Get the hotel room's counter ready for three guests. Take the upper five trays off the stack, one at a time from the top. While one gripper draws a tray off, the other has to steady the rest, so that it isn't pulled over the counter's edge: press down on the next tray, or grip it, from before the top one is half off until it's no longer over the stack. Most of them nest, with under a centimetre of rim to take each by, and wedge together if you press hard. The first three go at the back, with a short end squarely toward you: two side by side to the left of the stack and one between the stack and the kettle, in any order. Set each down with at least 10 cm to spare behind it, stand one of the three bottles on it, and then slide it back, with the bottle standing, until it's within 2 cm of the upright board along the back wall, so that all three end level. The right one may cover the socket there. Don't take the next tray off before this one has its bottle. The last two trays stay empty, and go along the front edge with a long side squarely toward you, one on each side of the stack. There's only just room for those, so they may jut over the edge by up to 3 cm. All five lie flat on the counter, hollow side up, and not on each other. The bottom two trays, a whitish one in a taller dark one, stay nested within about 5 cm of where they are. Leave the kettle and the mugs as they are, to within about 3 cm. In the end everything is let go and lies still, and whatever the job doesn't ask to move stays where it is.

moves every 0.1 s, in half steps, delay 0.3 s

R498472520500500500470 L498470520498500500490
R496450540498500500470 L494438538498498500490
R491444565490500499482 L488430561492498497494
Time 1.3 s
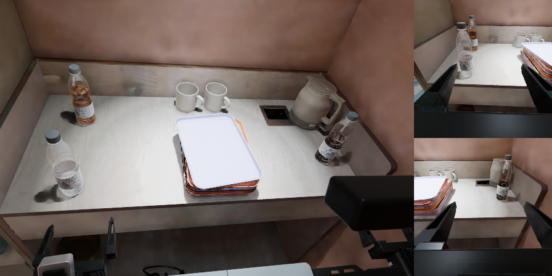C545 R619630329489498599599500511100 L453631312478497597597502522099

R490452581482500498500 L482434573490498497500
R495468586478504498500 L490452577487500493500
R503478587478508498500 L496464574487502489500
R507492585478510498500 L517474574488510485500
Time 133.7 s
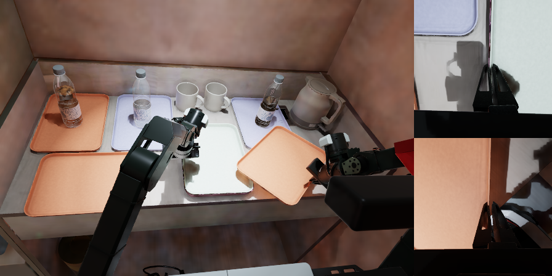C545 R609665375506589545568529433002 L500673395498588547599494515002

R503512470500538498499
R489518473498536498499
R478524476496534498499
R472528483496532496499
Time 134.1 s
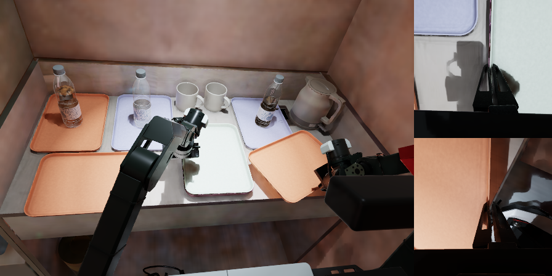C545 R613665370519588543544531416002 L500673395498588547599494515002

R469532487496530496499
R475536491496520496499
R483536492494512495499
R491532493496510496499
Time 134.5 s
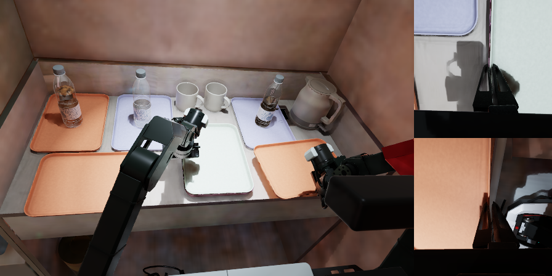C545 R609669367529589536520531407002 L500673395498588547599494515002

R496522496496506496499
R500520498
R502518500
R502518498
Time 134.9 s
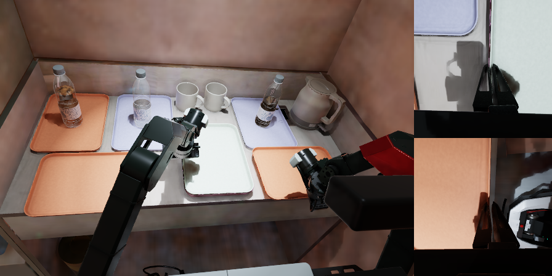C545 R606674365532589532514529405002 L500673395498588547599494515002

R504520496
R504516496
R507512495
R505508494
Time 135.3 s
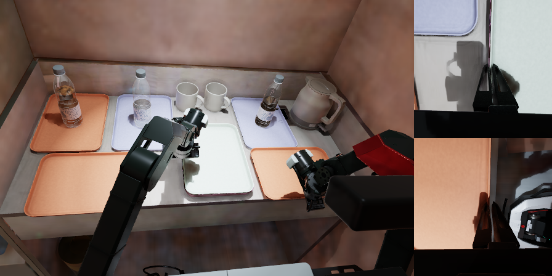C545 R605677367532589533514530406002 L500673395498588547599494515002

R504506496500502498517
R504504496500502498517
R505504494498500498512
R507504493
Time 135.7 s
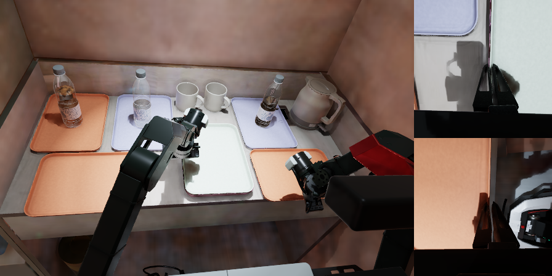C545 R605678367532589533513530406006 L500673395498588547599494515002

R507504493
R505504494
R504502496
hold
